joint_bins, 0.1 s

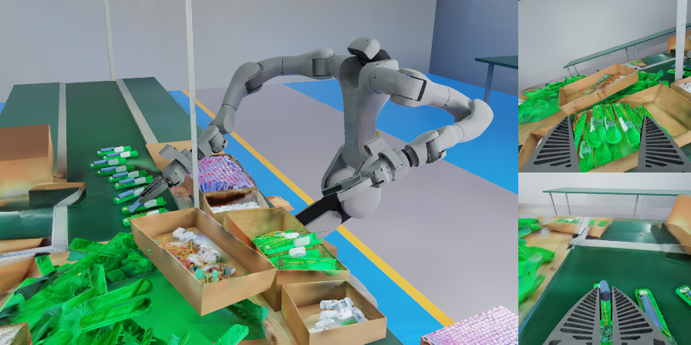R joints 1 -33 -120 -83 114 7 -38, 784 -122 73, 82 6 -57, 8 -100 1, 18. L joints 158 -5 -54 -157 -26 12 -31, 312 410 226, 94 -3 -35, -13 -95 -28, 119. Camera 1006 1684 818, -32 -88 -34, -94 34 0

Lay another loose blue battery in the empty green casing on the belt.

126 128 130 129 126 127 127 30 128 128 128 128 128 128 128 252
